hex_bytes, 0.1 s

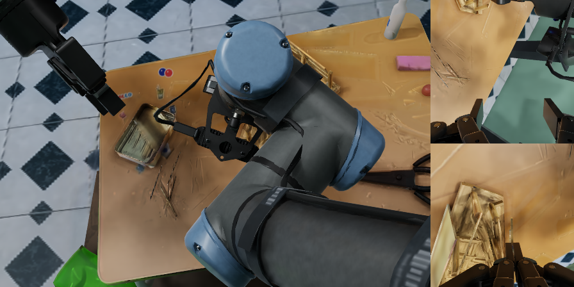R -54 647 425, -11 90 41, -91 -26 33, 3. L -219 507 348, 52 71 -48, 50 -71 -49, 65. Camera 727, -14 87 48, 99 16 0

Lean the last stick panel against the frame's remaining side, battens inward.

7FB8027FA800800800FA0800800800800800800435
